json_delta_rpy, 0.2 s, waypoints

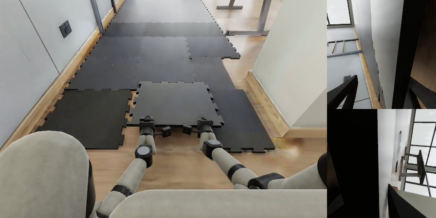R 621 -142 95, 95 -2 -31, 31 0 95, 23. L 585 137 126, 95 2 -32, -32 0 -95, 61. Base. Camera 64 60 750, 70 0 -71, 0 -100 0

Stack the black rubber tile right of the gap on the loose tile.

{"right": {"position": {"x": -0.4, "y": 0.2, "z": -0.4}, "rotation": {"roll": 0.0, "pitch": 0.4, "yaw": 0.0}, "grip": 0.00}, "left": {"position": {"x": 0.3, "y": -2.0, "z": -0.3}, "rotation": {"roll": -0.2, "pitch": 0.0, "yaw": -0.2}, "grip": 0.66}}
